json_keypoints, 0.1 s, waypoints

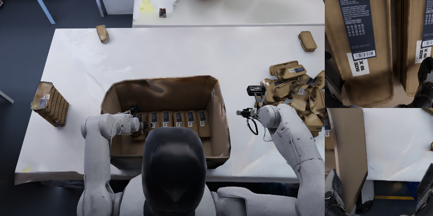R 399 -400 439, 49 0 -87, 1 -100 0, 119. L 488 146 53, 34 -20 -92, -5 -98 19, 118. Camera -15 12 1351, 44 0 -90, -1 -100 0
{"right": {"points": [340.0, -400.2, 543.5, 398.8, -330.4, 439.1, 399.6, -469.6, 439.3]}, "left": {"points": [447.5, 169.7, 163.0, 484.6, 78.3, 65.9, 491.6, 213.5, 39.4]}}

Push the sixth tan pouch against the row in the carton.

{"right": {"points": [340.4, -399.3, 543.9, 399.4, -329.4, 439.3, 400.5, -469.5, 440.1]}, "left": {"points": [448.6, 144.3, 163.2, 485.6, 52.1, 66.5, 492.8, 188.1, 39.3]}}
